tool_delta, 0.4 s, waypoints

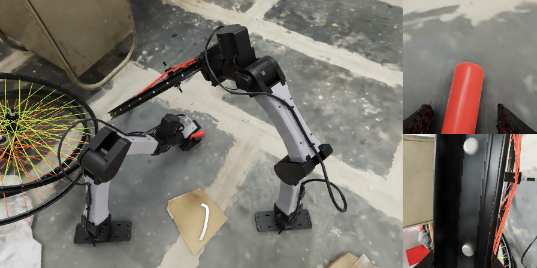R -12 530 551, -55 49 67, 31 87 -38, 25. L -42 945 530, 66 62 42, 54 -1 -84, 53. Camera 959, -1 87 50, 100 2 0

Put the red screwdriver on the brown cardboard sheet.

R501499504501500500496 L495496504503499497460
